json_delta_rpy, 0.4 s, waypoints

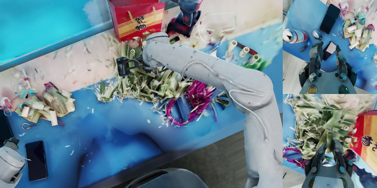R 573 -173 97, 23 14 -96, 96 -23 19, 17. L 463 407 165, 43 25 -87, 50 -86 0, 36. Camera 226 -12 1148, 22 -10 -97, -40 -91 0

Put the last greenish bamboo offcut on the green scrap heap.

{"right": {"position": {"x": 12.4, "y": -15.8, "z": -7.9}, "rotation": {"roll": 0.0, "pitch": -0.2, "yaw": -0.2}, "grip": 0.00}, "left": {"position": {"x": 0.2, "y": -0.1, "z": 0.2}, "rotation": {"roll": 0.0, "pitch": 0.0, "yaw": -0.1}, "grip": 0.31}}
